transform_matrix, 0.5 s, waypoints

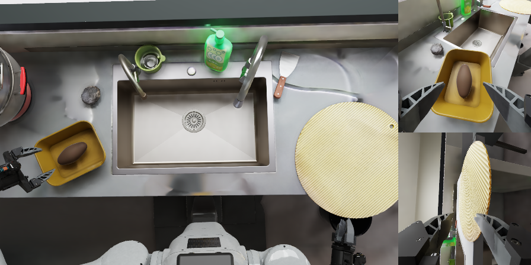R 44 -513 238, 94 -25 -21, -22 0 -98, 46. L 292 545 336, 35 -54 -77, -84 -55 0, 78. Camera 303 -2 1316, 8 1 -100, -2 -100 -1
right matrix: -0.248 -0.218 0.944 0.044 -0.967 -0.002 -0.255 -0.513 0.057 -0.976 -0.210 0.238; gripper: 0.046
left matrix: 0.422 -0.837 0.349 0.292 -0.642 -0.548 -0.537 0.545 0.640 0.003 -0.768 0.336; gripper: 0.078

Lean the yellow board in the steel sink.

right matrix: -0.265 -0.006 0.964 0.031 -0.964 0.002 -0.265 -0.514 0.000 -1.000 -0.007 0.186; gripper: 0.044
left matrix: 0.423 -0.836 0.348 0.292 -0.642 -0.548 -0.537 0.545 0.640 0.003 -0.769 0.336; gripper: 0.079
